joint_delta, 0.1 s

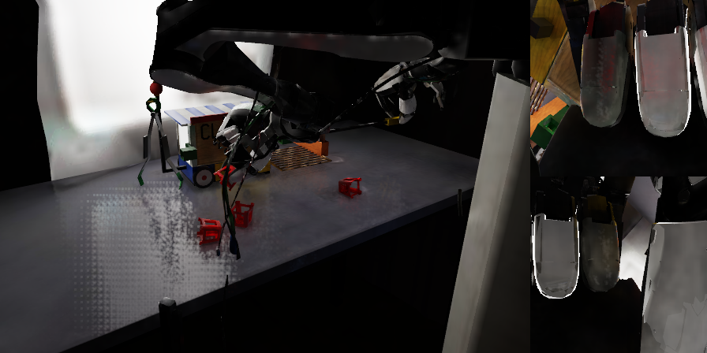R joints -57 -34 44 -113 -44 65, 399 -394 106, 15 9 -99, -98 18 -13, 14, tips 41 90 66, 42 50 71, 27 74 5, 41 73 -7, 56 69 -19. L joints 34 -83 48 100 81 -7, 418 129 74, 14 8 -99, 97 -22 12, 30, tips 34 -101 74, 36 -45 77, 19 -74 13, 33 -75 -2, 47 -74 -14. Camera -288 583 412, 73 -56 -38, -61 -79 0

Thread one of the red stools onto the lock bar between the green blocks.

R500500500500500500486t500500500i500500500 L533591443578435391470t500500500
